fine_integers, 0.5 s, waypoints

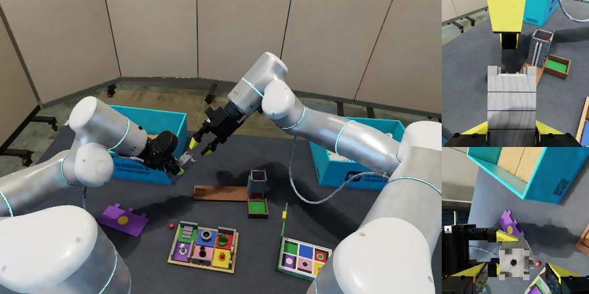R 761 102 232, -37 64 -67, 33 -58 -74, 58. L 724 166 174, 33 -58 -75, -87 -49 -1, 36. Camera 15 -3 911, 75 3 -66, 7 -100 4
76083,10178,23161,-22431,-5983,2648,5840,72400,16631,17404,22844,-13366,8726,3601

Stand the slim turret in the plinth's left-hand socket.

74437,13121,20206,-22423,-5998,2668,5808,72371,16589,17438,22853,-13323,8743,2574
